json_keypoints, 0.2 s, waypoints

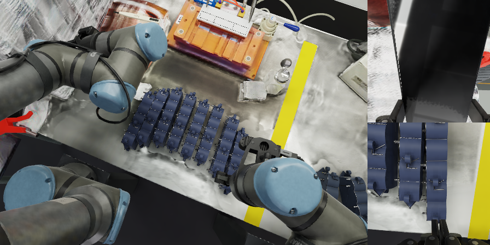R 191 -121 126, 0 0 -100, 9 -100 0, 5. L 328 427 169, -18 83 -53, -98 -21 0, 79. Camera 153 11 756, 21 8 -97, 38 -93 0
{"right": {"points": [191.7, -120.6, 246.3, 190.3, -108.1, 126.3, 192.5, -133.0, 126.3]}, "left": {"points": [349.2, 327.8, 233.1, 279.5, 416.7, 169.0, 376.5, 437.3, 168.9]}}

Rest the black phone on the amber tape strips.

{"right": {"points": [192.0, -120.0, 247.0, 188.6, -87.5, 127.1, 194.8, -151.8, 126.9]}, "left": {"points": [357.7, 321.9, 232.0, 307.5, 414.5, 167.4, 365.7, 426.9, 167.3]}}
